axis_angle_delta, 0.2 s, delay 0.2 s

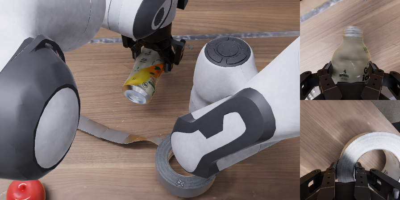R 426 -111 45, 0 1 -100, -66 75 1, 27. L 611 -9 109, 0 0 -100, -43 -90 0, 64. Camera 25 17 886, 53 -2 -85, -3 -100 0

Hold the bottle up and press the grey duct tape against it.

right position: 0.6 -0.6 1.0; rotation: -0.01 -0.05 -1.00 6.5; gripper: 0.0
left position: -2.1 1.6 4.1; rotation: 0.03 -0.03 1.00 9.8; gripper: 2.4
